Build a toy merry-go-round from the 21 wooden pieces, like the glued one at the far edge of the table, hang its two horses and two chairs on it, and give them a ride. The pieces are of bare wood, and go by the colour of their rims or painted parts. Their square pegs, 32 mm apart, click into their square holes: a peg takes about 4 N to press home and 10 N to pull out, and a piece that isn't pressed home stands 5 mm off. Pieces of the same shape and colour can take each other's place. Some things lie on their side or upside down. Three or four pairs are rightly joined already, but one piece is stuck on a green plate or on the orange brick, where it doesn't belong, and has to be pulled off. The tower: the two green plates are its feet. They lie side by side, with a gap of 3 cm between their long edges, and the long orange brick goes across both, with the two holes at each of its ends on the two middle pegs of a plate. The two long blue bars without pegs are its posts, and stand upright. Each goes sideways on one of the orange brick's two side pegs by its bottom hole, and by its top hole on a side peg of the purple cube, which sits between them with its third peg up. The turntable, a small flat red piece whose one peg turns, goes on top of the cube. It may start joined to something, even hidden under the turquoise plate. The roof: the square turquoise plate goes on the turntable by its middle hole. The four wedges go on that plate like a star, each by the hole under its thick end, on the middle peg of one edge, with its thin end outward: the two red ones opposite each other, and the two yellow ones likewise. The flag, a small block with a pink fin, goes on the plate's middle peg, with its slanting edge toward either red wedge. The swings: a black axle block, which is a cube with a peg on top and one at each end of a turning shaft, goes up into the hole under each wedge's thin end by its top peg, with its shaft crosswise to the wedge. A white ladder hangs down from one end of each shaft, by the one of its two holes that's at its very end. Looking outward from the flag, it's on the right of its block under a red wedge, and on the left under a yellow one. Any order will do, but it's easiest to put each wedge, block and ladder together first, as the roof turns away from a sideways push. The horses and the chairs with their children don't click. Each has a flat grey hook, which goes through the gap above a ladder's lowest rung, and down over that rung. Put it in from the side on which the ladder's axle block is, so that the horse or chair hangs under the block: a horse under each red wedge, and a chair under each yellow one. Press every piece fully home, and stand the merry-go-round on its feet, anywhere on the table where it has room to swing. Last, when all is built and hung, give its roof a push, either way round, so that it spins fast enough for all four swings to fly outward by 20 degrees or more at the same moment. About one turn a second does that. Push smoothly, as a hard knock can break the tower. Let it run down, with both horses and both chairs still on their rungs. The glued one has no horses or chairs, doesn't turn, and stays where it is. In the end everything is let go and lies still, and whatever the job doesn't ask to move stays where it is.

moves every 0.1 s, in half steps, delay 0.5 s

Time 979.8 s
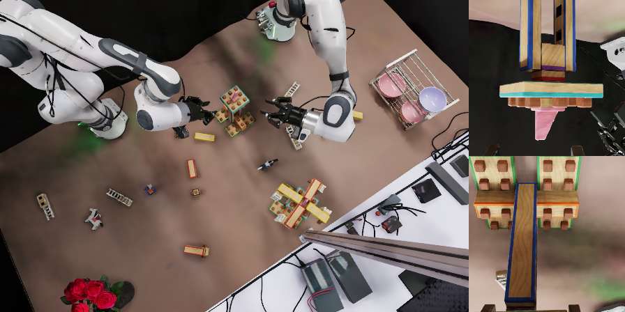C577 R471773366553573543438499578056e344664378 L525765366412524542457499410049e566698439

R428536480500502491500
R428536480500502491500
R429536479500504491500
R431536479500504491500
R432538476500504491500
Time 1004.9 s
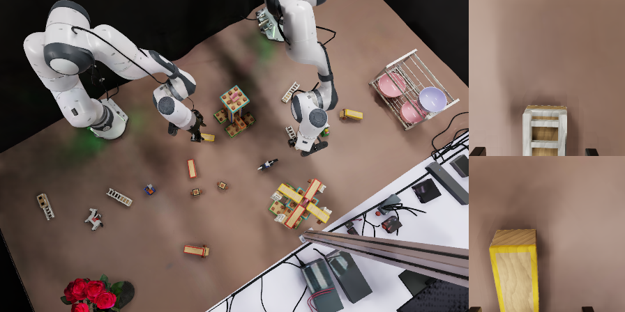C577 R457823355528596502508496600065e376673378 L575827344502600502409503459066e549697441

R488548477492504506500 L496520491
R487550479492504506500 L496520491
R487550479490504507500 L494518492
R487550478490504507500 L494516492
R485546479490504507500 L496512491
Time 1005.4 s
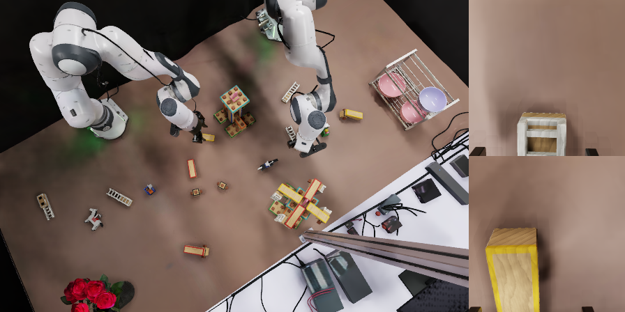C577 R459826355528596502508496600065e380676379 L575831343502600502409503459066e549700439

R483544479490504507500 L496508491
R482542478492504506500 L496504491
R482540478492504506500 L496504491
R482540478492504506500 L494504492
R484538481492502506500 L495504494
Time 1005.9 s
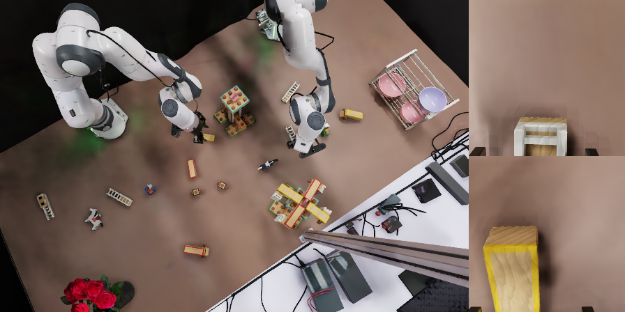C577 R460828355528596502508496600066e382677379 L575834343502600502409503459066e549701438

R488530486494502505500 L498504496
R495518494
R499506498
R502496504
R502490504
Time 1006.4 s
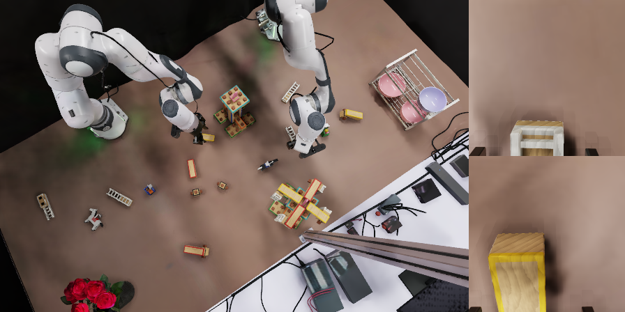C577 R459830353527596500509498600066e384678379 L575834343501600501409502460066e549702438

R500490504
R497490504
R497490504
R497490504
R497490504
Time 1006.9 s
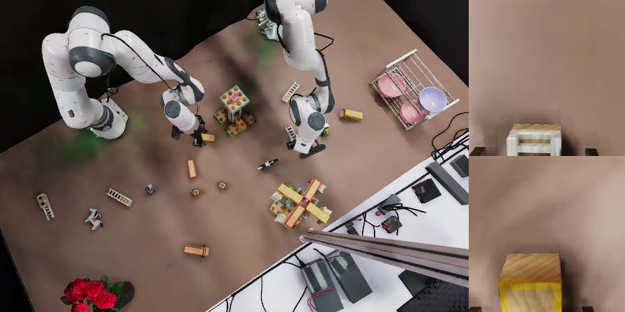C577 R458835352525597497510501600066e387681381 L575835342501600500408501460066e549702437

R497490504
R497492504
R495494503
R492496502
R491500500
R492500502
R496502500
hold
